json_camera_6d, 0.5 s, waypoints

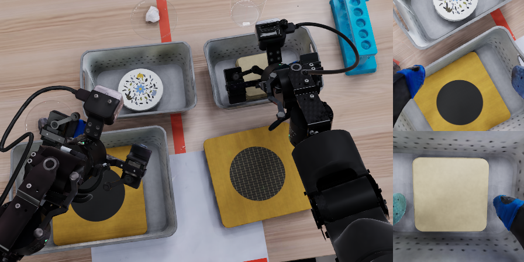R 124 -105 950, -10 -20 98, 98 -20 6, 93. L -134 12 826, 20 -20 96, 92 37 -12, 94. Camera 903, 0 -30 -95
{"right": {"position": [0.124, -0.105, 0.950], "rotation": [-0.180, -0.960, -0.214, 0.979, -0.197, 0.060], "gripper": 0.093}, "left": {"position": [-0.134, 0.012, 0.826], "rotation": [0.333, -0.905, -0.263, 0.920, 0.373, -0.118], "gripper": 0.094}}

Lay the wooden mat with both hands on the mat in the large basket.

{"right": {"position": [0.121, -0.108, 0.943], "rotation": [-0.186, -0.957, -0.224, 0.977, -0.205, 0.064], "gripper": 0.094}, "left": {"position": [-0.126, 0.015, 0.826], "rotation": [0.307, -0.920, -0.244, 0.929, 0.345, -0.131], "gripper": 0.089}}
